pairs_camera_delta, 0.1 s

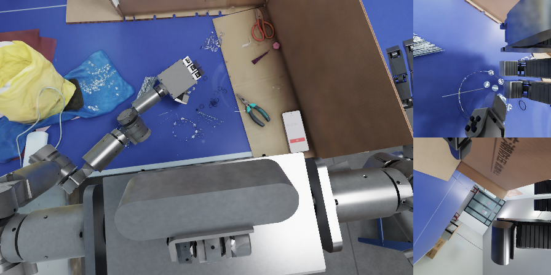R 470 -158 601, -12 -86 49, 3 49 87, 124, tips -60 -28 152, -103 -170 146, -79 -190 142, -5 -90 64. L -78 -231 931, -9 -7 99, 46 -89 -2, 8, tips -57 97 112, -56 112 111, -29 127 116, -11 105 32. Camera 910, 0 -17 -99

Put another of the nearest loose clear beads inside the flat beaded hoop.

R: position x=+0 y=+0 z=+0 index index_x=+0 index_y=+0 index_z=+0 middle middle_x=+0 middle_y=+0 middle_z=+0 | L: position x=+1 y=+2 z=+10 rotation rx=-0.3 ry=+0.5 rz=-0.2 grip=-1 index index_x=+0 index_y=+1 index_z=+1 middle middle_x=+0 middle_y=+0 middle_z=+0 ring ring_x=+0 ring_y=+0 ring_z=+0
